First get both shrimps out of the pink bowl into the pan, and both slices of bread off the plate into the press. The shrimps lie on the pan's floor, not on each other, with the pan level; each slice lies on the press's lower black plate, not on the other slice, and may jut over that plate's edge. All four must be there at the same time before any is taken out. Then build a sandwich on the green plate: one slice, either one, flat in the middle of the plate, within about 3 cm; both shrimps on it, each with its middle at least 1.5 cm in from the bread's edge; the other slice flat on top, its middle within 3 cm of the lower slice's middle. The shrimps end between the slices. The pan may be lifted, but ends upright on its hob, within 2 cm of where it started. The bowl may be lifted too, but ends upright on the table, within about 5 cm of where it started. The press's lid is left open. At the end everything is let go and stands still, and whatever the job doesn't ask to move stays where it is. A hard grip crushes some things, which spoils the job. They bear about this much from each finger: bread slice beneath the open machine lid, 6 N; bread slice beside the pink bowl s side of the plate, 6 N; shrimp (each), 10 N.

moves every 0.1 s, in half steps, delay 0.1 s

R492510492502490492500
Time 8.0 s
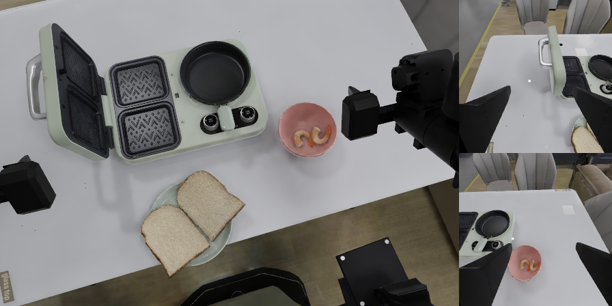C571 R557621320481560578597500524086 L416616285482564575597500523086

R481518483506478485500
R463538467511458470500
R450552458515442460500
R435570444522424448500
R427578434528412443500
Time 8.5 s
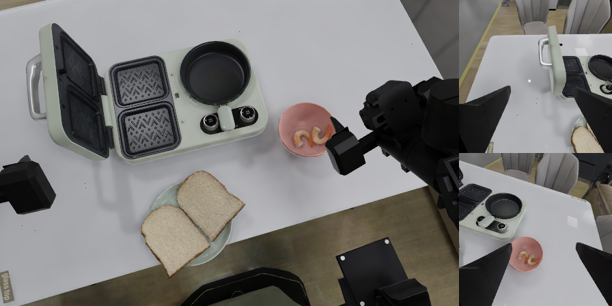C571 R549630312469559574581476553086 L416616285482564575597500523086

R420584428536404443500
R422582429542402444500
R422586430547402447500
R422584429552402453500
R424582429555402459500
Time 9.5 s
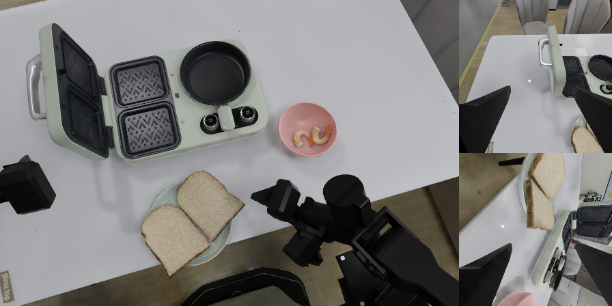C571 R514668279424557531444418515086 L416616285482564575597500523086

R488512491509486496500
R495504497
hold
hold
hold
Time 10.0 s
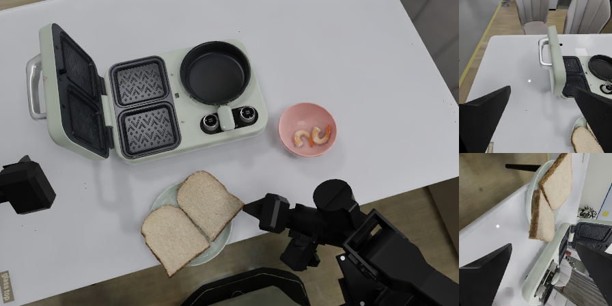C571 R511671277423558527441419504086 L416616285482564575597500523086

R484510507501502502500
R468522513501502506500
R455534516501500506500
R452536520499500504500
R451524517
R453512518
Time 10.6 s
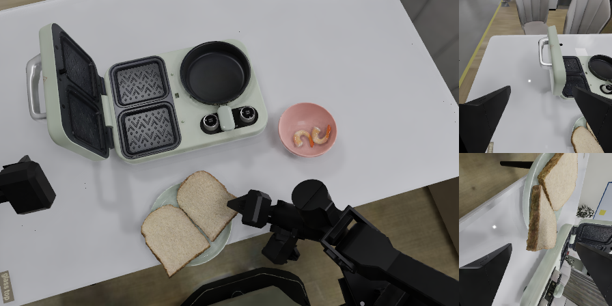C571 R502677280421555527444417504086 L416616285482564575597500523086

R458502515
R464500512
R480498508
R493496504
R500486500502500499487
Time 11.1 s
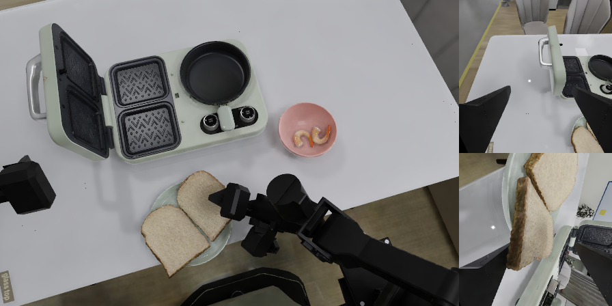C571 R494678283421555527444417504086 L416616285482564575597500523086

R498476500506498499487
R493472494506496499489
R489472487507494497495
R486478480505494497483
R487484478504494499489
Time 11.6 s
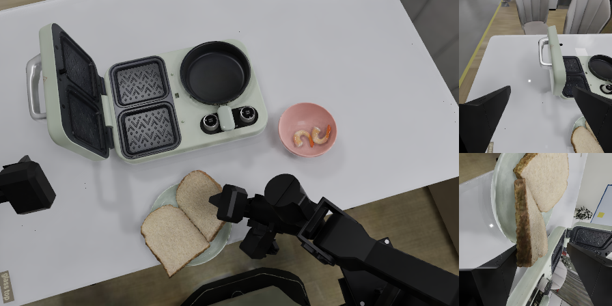C571 R493672282421555528443418500060 L416616285482564575597500523086

R488490483504494499479
R489494485504494499490
R496498493504496499476
R501506496502498499490
R500504498502498500483
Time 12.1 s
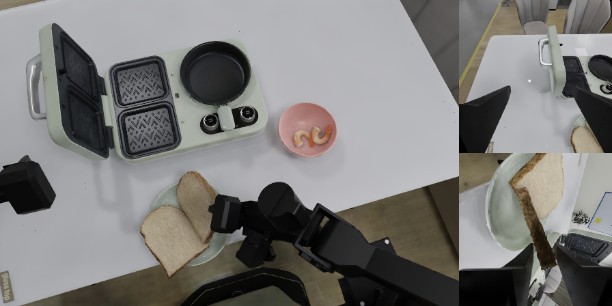C571 R491671278420555526442419494021 L416616285482564575597500523086

R500504500
R500502500500500500495
hold
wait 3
R500492500
R500482502
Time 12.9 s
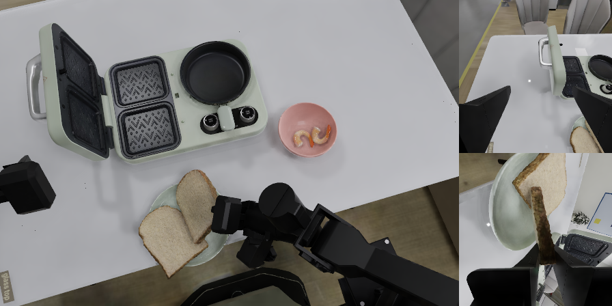C571 R491671278420555526442419494012 L416616285482564575597500523086

R504468501
R507460497
R499460506498504500500
R492466517498508500500
R478454540498516501500
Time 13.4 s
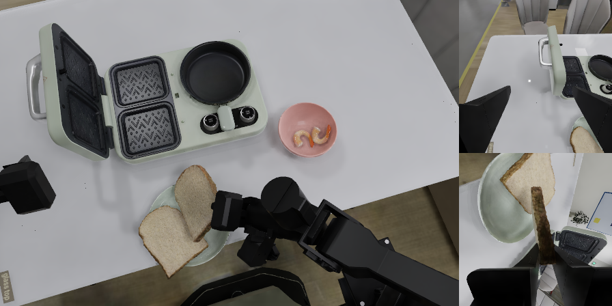C571 R491663279421555527442419495012 L416616285482564575597500523086

R470446557493524503500
R458446574492532506500
R453458588492536506500
R446470598490538506500
R443476602490538508500
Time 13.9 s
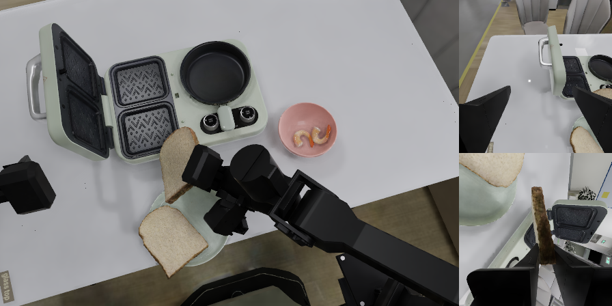C571 R481652296427554543446417513012 L416616285482564575597500523086

R443482602490538508500
R445482604492538508500
R452490593494534509500
R454500584494530509500
R466508560496522507500
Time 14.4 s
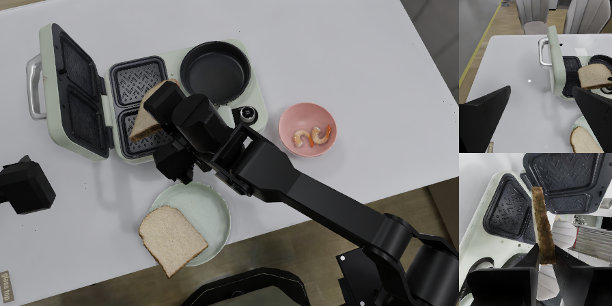C571 R467649321440553560459415534012 L416616285482564575597500523086

R478506540497514505500
R490506516498506501500
R495502503
hold
hold
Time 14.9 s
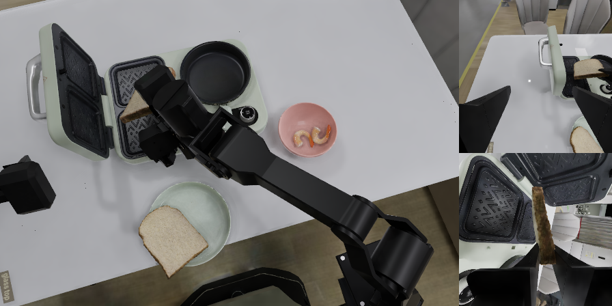C571 R464650328444553564465415539012 L416616285482564575597500523086

R491506514
R480512526
R465520545500502500500
R454526557
R462526549
R472528532
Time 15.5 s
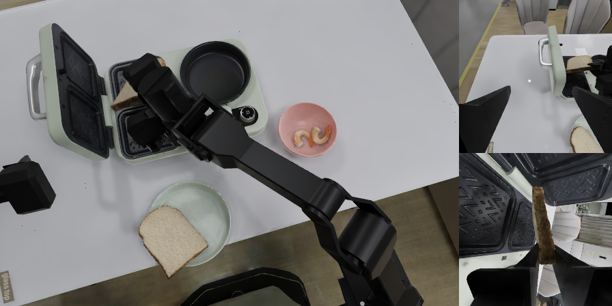C571 R456655337445553565465415539012 L416616285482564575597500523086

R486532517
R494532507
R500522500499502498500
R500510498497502497500
R499512496493500494513
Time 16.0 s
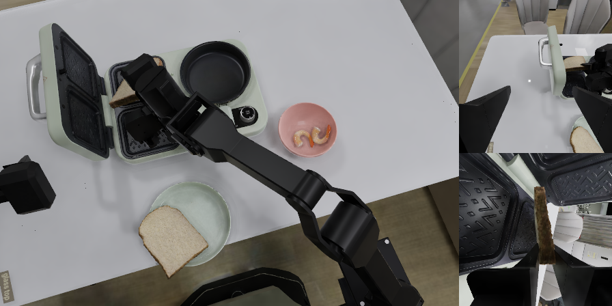C571 R454661341445553565465415540012 L416616285482564575597500523086

R501516496492500492513
R502518499492500492522
R500518498490500491513
R498520500490500491522
R498518501491500494513
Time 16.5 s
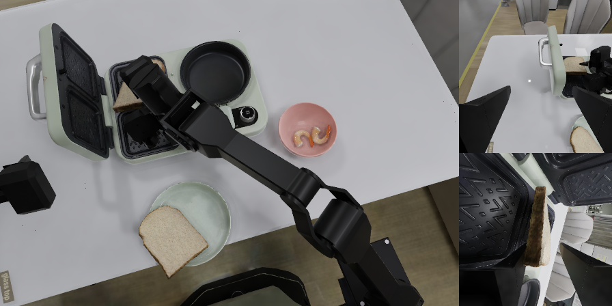C571 R454664340449561561460421546045 L416616285482564575597500523086

R497516503493500494522
R497516505493500494513
R506506493495500497522
R515504479498500500513
R518502477500500500507
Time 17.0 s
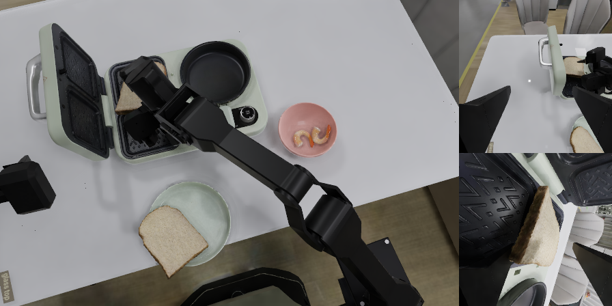C571 R455668340452566557456425550083 L416616285482564575597500523086

R513498480
R519496480
R522494476
R520480476
R519462480
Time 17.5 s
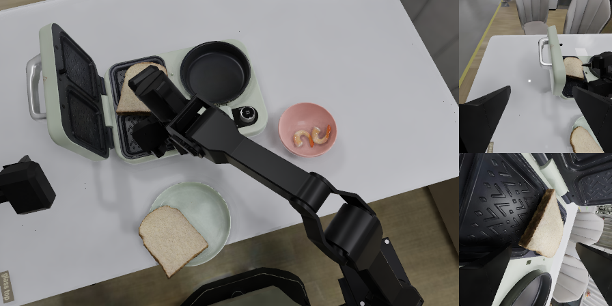C571 R459666334452566557456425550086 L416616285482564575597500523086

R524462485493506503460 L510510492498508508500
R535474492484514507460 L521522482498516516500
R560478489470530514460 L541544466497532532500
R583474486461542518476 L554558455494542542500
R609484480449560523500 L571572443496556554500
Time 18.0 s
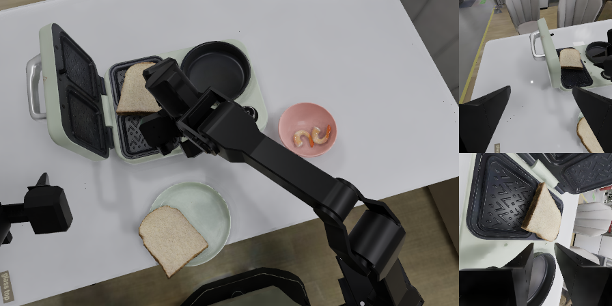C571 R469658331456571555470431565027 L422622280485563577599515507086

R628500478441572525500 L579582434496566561500
R637514474438582527500 L584586431499572566500
R640522473441586525500 L582586431501574566500
R637524474445592524500 L582586431507576565500
R638524472446596522500 L584586431509578566500
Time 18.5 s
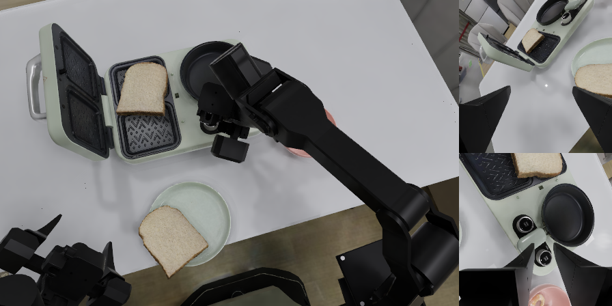C571 R502658326472587541537470588025 L442643262501559581565561454086

R633532474450598519500 L584586431514582565500
R629542475455598518500 L582586431518584564500
R605550479464584514500 L571574441520576554500
R586554483471572510500 L563566449520568546500
R556544488480548506500 L541542464516546530500
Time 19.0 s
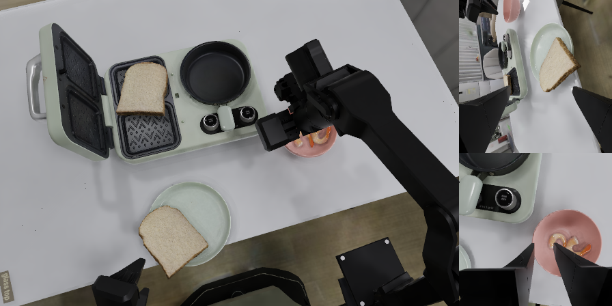C571 R531665321484596525591505540025 L460662247526556579492583444086

R539532493487532503500 L528530476512532521500
R515514495495514503500 L512512491506514510500
R505506497 L505504497
hold
hold
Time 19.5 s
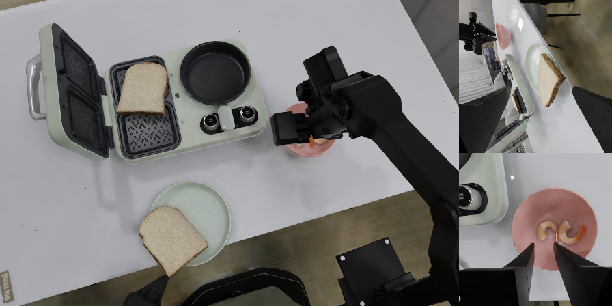C571 R539672319487597519598510515025 L467667242538553576466584457086

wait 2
L503522505500500500492
L506542508500500500492
L510556517
L514556526500502500500
L517536535
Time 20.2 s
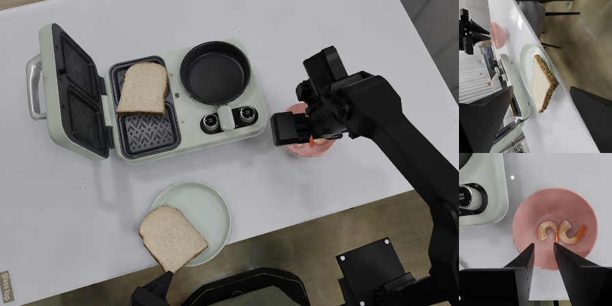C571 R539672319487597519598510516025 L468676244537554576467584457079

L520514538
L518500537
L517500533
L510500517
L505494505
